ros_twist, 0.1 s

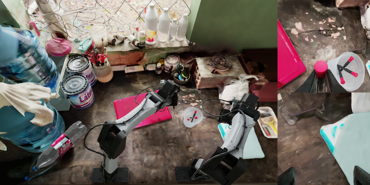R 229 -414 203, 29 -23 -93, -42 -90 9, 70. L 354 -127 229, 49 -47 -74, -26 -88 39, 12. Camera -115 49 984, 57 2 -82, -1 -100 -3

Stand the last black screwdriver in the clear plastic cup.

right_twist: {linear: {x: 0.000, y: 0.000, z: 0.000}, angular: {x: 0.00, y: 0.00, z: 0.00}}
right_gripper: {position: 0.070}
left_twist: {linear: {x: -0.017, y: -0.091, z: -0.003}, angular: {x: 0.11, y: -0.29, z: -0.36}}
left_gripper: {position: 0.000}
